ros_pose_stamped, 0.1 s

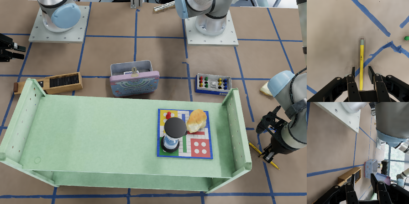R 305 -420 136, -17 85 -50, -10 49 87, 40. L 656 480 20, 0 0 -100, -69 73 0, 35. Camera 889 38 807, -49 5 -87, 1 100 5
right_pose: {position: {x: 0.3050, y: -0.4200, z: 0.1360}, orientation: {x: 0.086, y: -0.862, z: -0.497, w: 0.050}}
right_gripper: {position: 0.0398}
left_pose: {position: {x: 0.6561, y: 0.4803, z: 0.0196}, orientation: {x: -0.369, y: 0.929, z: 0.000, w: 0.002}}
left_gripper: {position: 0.0346}

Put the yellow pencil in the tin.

right_pose: {position: {x: 0.3049, y: -0.4201, z: 0.1359}, orientation: {x: 0.085, y: -0.862, z: -0.497, w: 0.050}}
left_pose: {position: {x: 0.6568, y: 0.4797, z: 0.0155}, orientation: {x: -0.366, y: 0.931, z: 0.000, w: 0.002}}
left_gripper: {position: 0.0000}
